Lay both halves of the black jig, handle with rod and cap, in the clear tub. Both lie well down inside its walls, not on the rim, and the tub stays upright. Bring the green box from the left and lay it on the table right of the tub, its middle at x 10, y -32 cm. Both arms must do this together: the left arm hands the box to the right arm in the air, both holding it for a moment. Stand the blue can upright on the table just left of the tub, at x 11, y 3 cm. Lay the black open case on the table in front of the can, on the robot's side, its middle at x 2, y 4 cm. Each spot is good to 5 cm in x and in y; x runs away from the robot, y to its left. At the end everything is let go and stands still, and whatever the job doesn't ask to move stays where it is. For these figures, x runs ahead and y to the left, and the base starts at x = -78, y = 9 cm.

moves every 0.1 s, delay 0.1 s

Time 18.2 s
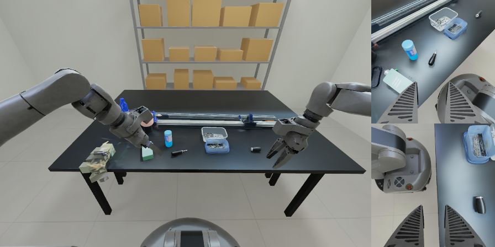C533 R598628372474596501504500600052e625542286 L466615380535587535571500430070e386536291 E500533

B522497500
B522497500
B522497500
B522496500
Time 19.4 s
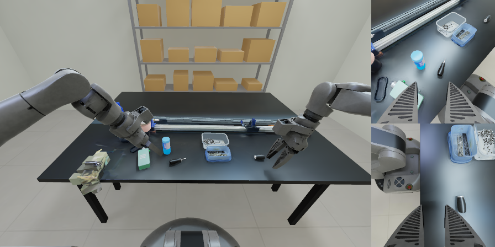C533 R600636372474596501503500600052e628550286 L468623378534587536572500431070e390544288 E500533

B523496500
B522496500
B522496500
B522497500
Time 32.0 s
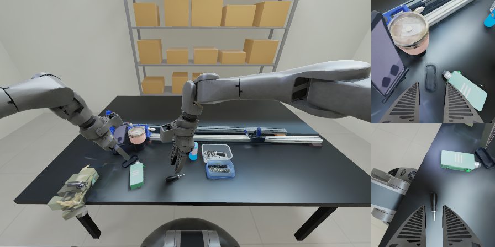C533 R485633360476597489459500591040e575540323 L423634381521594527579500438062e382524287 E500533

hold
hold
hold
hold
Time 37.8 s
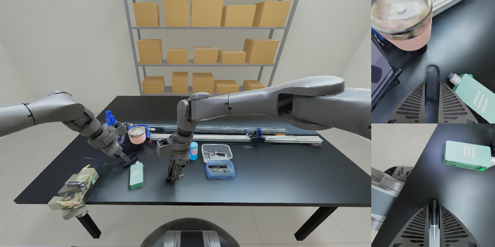C533 R482647358477597489458500591022e570546323 L426647385522594527579500438031e385530292 E500533

R512465504500504500490 L517464492499508501490
R522463507501507500490 L534468484498514502490
R539471514501511500490 L549481480499520503490
R549478519501514500490 L559492477499524503490
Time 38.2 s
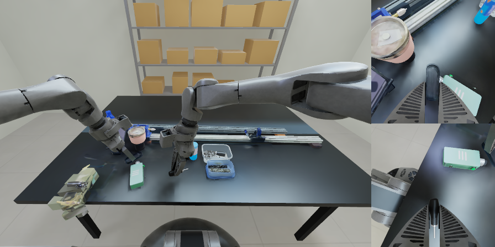C533 R488636359476597490463500593022e577540323 L435636380523595522569500428031e385526293 E500533

R554482527501516500490 L565496477498526502490
R553482532500515500490 L567495482499527501490
R550483537500514500490 L570494488500528500490
R546484541501514500490 L572494492500528499490
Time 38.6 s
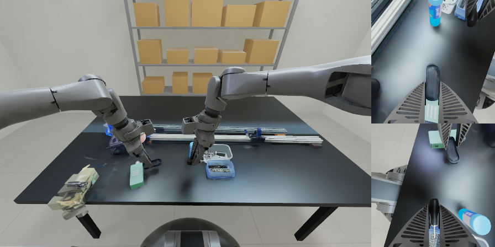C533 R509629369475597495482501598022e590536319 L461636370526596510538499408031e392525302 E500533

R543486543501513501490 L572494498500528498490
R541486545500512501490 L571494502501529497490
R533501539501509500490 L569496506501528496490
R524516531501507500490 L566498508501526496490
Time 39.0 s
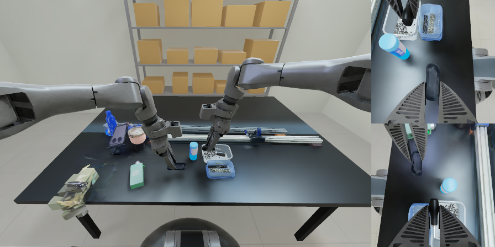C533 R526625386474597500500500600022e594535317 L489636368531595498499498400031e406525315 E500533

R512532515500504500490 L548509507501519497490
R506540505 L531520505501512498490
R501536498 L513523501500506499490
R501528497 L505521498
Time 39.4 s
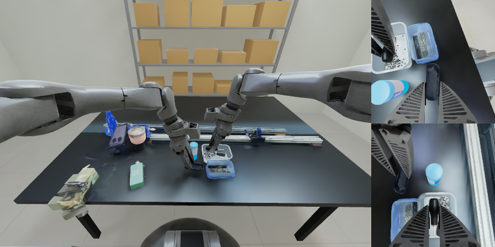C533 R530635392474597502505499600022e592540318 L506640371533594492475501403031e420527323 E500533

R501520497e497505500 L500516500
R501517498e498503500 L499512501
R499509501 L499508502
R499507500 L499507501
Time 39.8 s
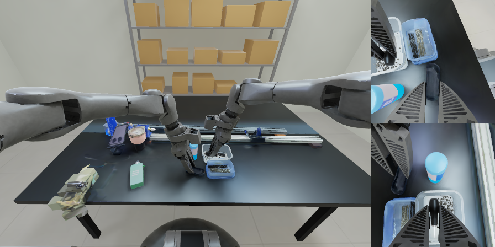C533 R531643392474597502505499600022e590543318 L507646370534594491474500403031e422530323 E500533

R500506498 L499504502
R501504497 L498502502
R500503498 L498500502
R500503498 L498500502
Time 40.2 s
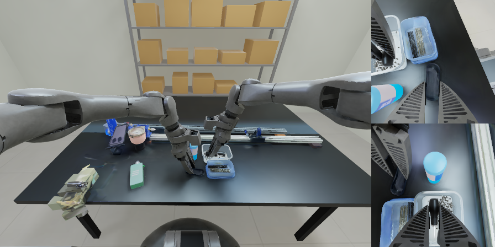C533 R531644392474597502505499600022e590543318 L507647370534594491474500403031e423531323 E500533

R501502498 L499500502
R501502498 L499500501
R500502498 L498500501
R500502498 L498501502
R501502498 L498501502
R501502498 L498500502
R501502498 L498500502
R501502498 L498500502
R501502498 L498500502
R501502499 L498500502
L498500502
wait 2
R500501500500500500517 L499500500500500500524
R500500500500500500517 L499500500500500500524
R500500500500500500515 L500500500500500500522
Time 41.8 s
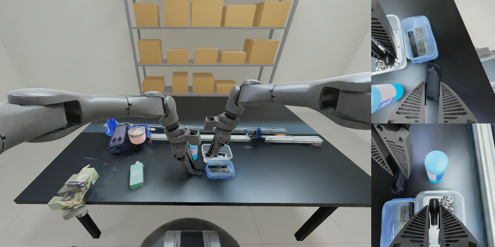C533 R531644392474597502505499600028e590544318 L507647370533594491474500403040e423531323 E500533

L500500500500500500505
hold
hold
hold
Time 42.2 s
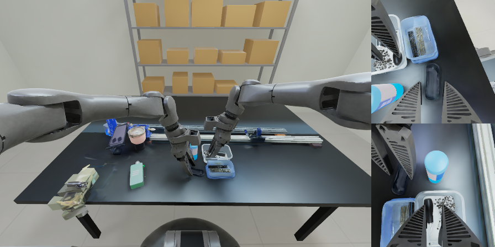C533 R531644392474597502505499600036e590544318 L507647370533594491474500403052e423531323 E500533

hold
hold
R500489500 L496485500501501501500
R500479500 L492471500
R500463501500499500500 L470467495509510505500
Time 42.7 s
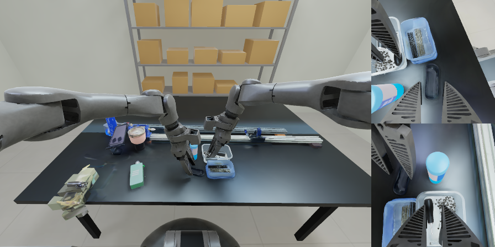C533 R530642391474597501504500600036e590542318 L506644370533594491473501404052e420529322 E500533

R499453501 L452470488516519508500
R493448497502491499500 L442480481520525512500
R487448491502483497500 L438489479522528514500
R483452487503476496500 L439491476520530516500
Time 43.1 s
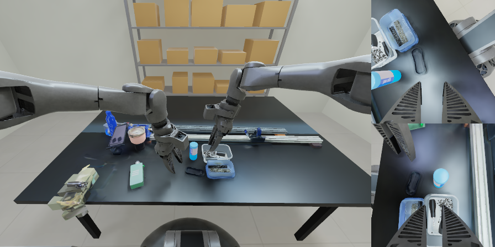C533 R529626389476597498495500600036e592534318 L485637364518598507445516418052e406519314 E500533

R479457484503472496500 L439491476518529518500
R479462483502471497500e487468506 L439492477517529520500
R479465483501472497500e484468505 L440493477515528521500
R482467490502478498500 L452493480511522518500e478494469
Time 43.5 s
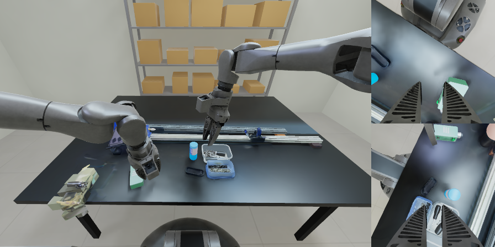C533 R522611381482598491458500591036e588523320 L459636355498595530411512455052e391514301 E500533

R486476492501484499500 L462494484508517515500e485494475
R494488496501492499500 L482490499506509507500
R496492502 L496494501
R499497501 L500497502
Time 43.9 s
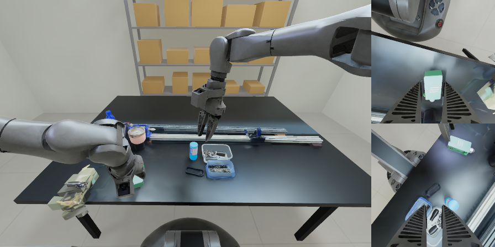C533 R517604378486598490442500581036e584516322 L446635350489591540403500475052e385513292 E500533

L500499500
R500498501
R500498501
hold
hold
R500498501
R500498501
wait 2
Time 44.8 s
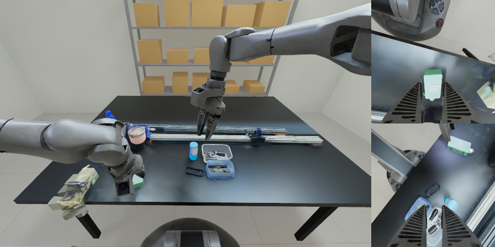C533 R517603378486598490441500581036e584516322 L446634350489591541403500475052e385513292 E500533

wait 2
L499511504500500500532
L498522507500500501532
L496526508499499501516e513501520
L497524508e513499518
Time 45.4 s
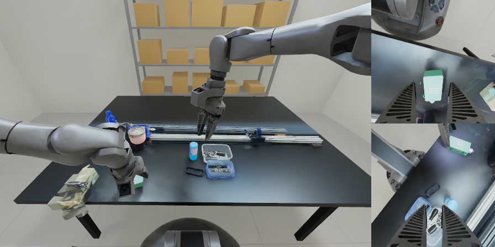C533 R517603378486599490441500581036e584516322 L445639352489591541403500475081e387514294 E500533

L498516509
L498513506
L498511502
L498509502
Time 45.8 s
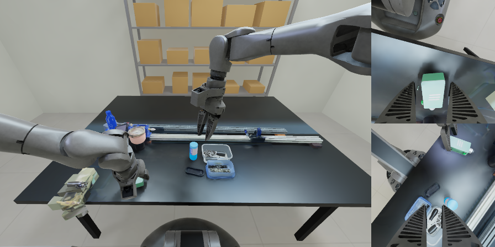C533 R517603378486599490441500581036e584516322 L444646355489591541403499475082e390515300 E500533

L499505502e505496506
L500502501e504495504
L501498504
L500499502
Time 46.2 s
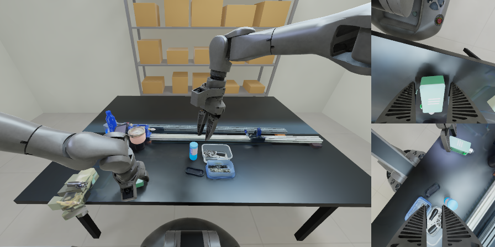C533 R517603378486598490441500581036e584516322 L444648354489591540403499475082e391515301 E500533

hold
hold
R500500500500500500540 L500500501500499499460
R500500500500500500540 L500500501500499499460
R500500500500500500528 L499500501500499500460
